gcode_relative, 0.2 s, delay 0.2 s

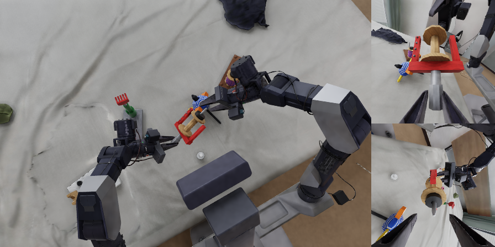R 382 -150 295, 28 71 -65, 38 54 75, 57. L 348 4 211, -21 -84 -50, -93 1 38, 21. Camera 222 29 1070, 19 -11 -98, -50 -87 0

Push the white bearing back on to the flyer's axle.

T1 G91 G1 X5.7 Y-8.5 Z-19.2 A-1.6 B4.7 C-0.6 S55.9
T2 G91 G1 X-2.0 Y16.2 Z-17.2 A-0.6 B-2.2 C-0.2 S0.0
